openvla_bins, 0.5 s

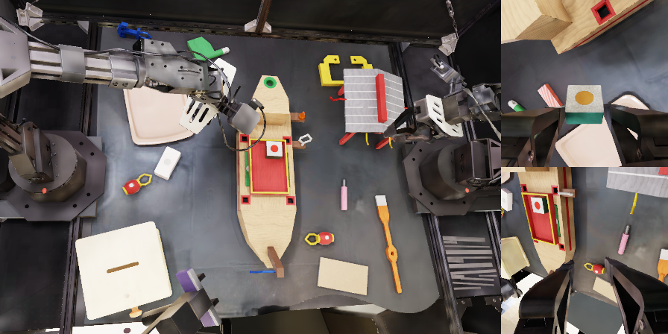R 291 -65 754, -67 21 71, 74 18 65, 32. L -88 -138 819, 2 4 100, -51 86 -3, 35. Camera 861, 18 -31 -93

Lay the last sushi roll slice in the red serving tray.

128 128 128 128 128 128 160 156 160 112 111 144 93 0
